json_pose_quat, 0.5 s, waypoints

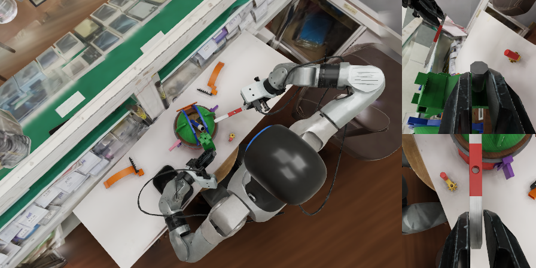R 188 -146 166, 15 49 -86, 96 -29 0, 11. L 158 37 117, 8 -99 -14, -50 8 -86, 11. Camera 82 155 919, 18 -16 -97, -67 -74 0
{"right": {"position": [0.188, -0.146, 0.166], "rotation": [0.158, -0.775, -0.573, -0.214], "gripper": 0.011}, "left": {"position": [0.158, 0.037, 0.117], "rotation": [0.144, 0.221, -0.721, 0.640], "gripper": 0.011}}

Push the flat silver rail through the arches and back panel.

{"right": {"position": [0.188, -0.147, 0.166], "rotation": [0.157, -0.775, -0.573, -0.215], "gripper": 0.000}, "left": {"position": [0.164, 0.043, 0.119], "rotation": [0.184, 0.168, -0.737, 0.629], "gripper": 0.000}}
